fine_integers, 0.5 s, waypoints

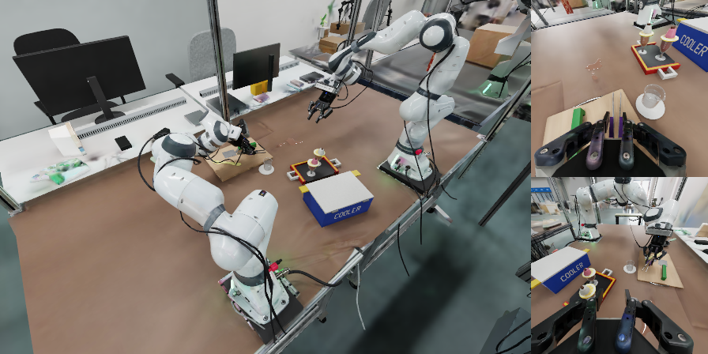R 414 -224 217, -13 81 -57, 99 16 0, 45. L 557 82 66, -26 -62 -74, -89 46 -7, 27. Camera -352 753 964, 55 -46 -70, -64 -77 0
41423,-22414,21670,-14857,-17444,-7713,4520,55698,8232,6633,12703,-21461,5738,2665

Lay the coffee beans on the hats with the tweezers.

41411,-22408,21672,-14859,-17442,-7712,4537,57194,8287,4428,13210,-20440,5556,2675
